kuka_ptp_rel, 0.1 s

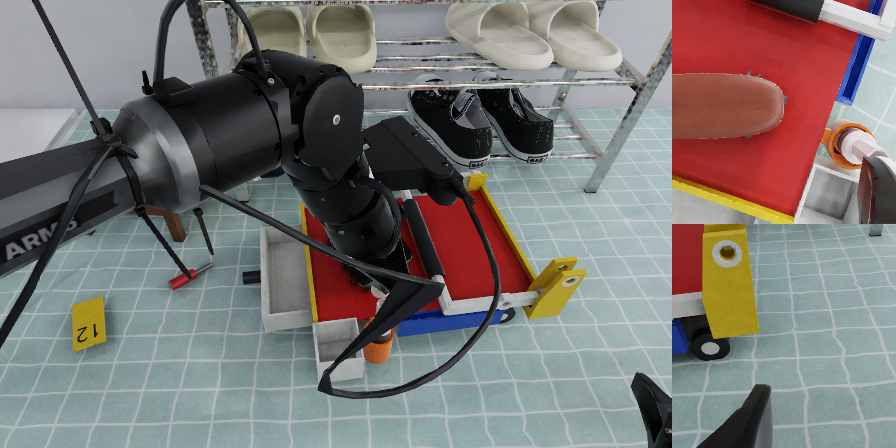R joints 0 0 2 -2 24 4, 170 -301 129, 93 -2 -38, -3 -100 -2, 100. L joints -47 98 -87 -7 65 24, 271 -1 192, 14 -31 -94, -92 -39 -1, 18. Camera 6 48 538, 69 0 -72, -1 -100 -1

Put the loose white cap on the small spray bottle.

L: PTP_REL {A1 -0.04, A2 0.04, A3 0.35, A4 -0.01, A5 -0.37, A6 0.02}
L: GRIP(0.0)
